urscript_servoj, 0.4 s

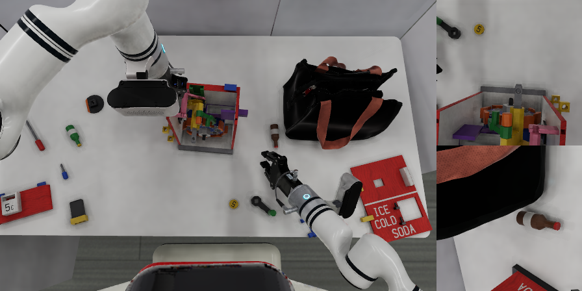R joints -13 95 -139 -105 -13 20 151, 313 -130 83, 69 39 -60, -67 4 -74, 25. L joints -84 -87 118 51 99 97 -43, 410 86 262, 2 -8 -100, 5 100 -8, 17. Camera 147 -11 866, 25 0 -97, -1 -100 0
servoj([-0.2224, 1.6532, -2.4347, -1.8367, -0.2287, 0.3406, 2.6418]) # right
rq_move(150) # right
servoj([-1.4638, -1.5261, 2.0605, 0.8929, 1.7345, 1.6932, -0.7421]) # left
rq_move(181) # left

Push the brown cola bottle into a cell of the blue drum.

servoj([-0.0838, 1.5622, -2.5248, -1.8745, -0.2591, 0.4873, 2.5280]) # right
rq_move(148) # right
rq_move(177) # left
